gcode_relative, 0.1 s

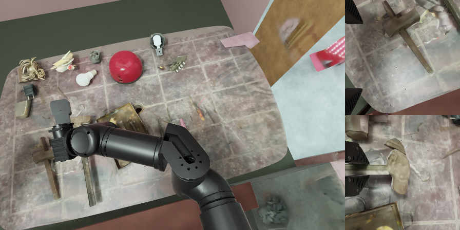R 522 157 51, 30 26 -92, 8 -97 -25, 20. L 434 401 150, 1 -1 -100, -90 44 -1, 107. Camera 275 -156 774, 33 -8 -94, -24 -97 0

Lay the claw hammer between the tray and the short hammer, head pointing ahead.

T1 G91 G1 X-0.2 Y0.0 Z-2.4 A0.0 B0.0 C0.0 S0.0
T2 G91 G1 X0.0 Y0.0 Z0.0 A0.0 B0.0 C0.0 S107.3
